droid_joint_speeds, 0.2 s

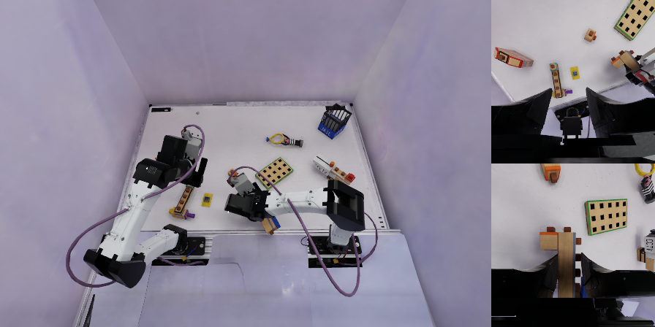R joints 77 100 66 -39 42 37, 172 0 70, 70 5 -72, 42 -84 34, 43. L joints -20 58 68 -66 0 0, 204 234 220, 53 -19 -83, -34 -94 0, 70. Camera -178 27 953, 51 1 -86, 0 -100 -2

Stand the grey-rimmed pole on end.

[-0.05, -0.06, -0.06, 0.21, -0.10, -0.89, 1.00, 0.00, 0.00, 0.00, 0.00, 0.00, 0.00, 0.14]
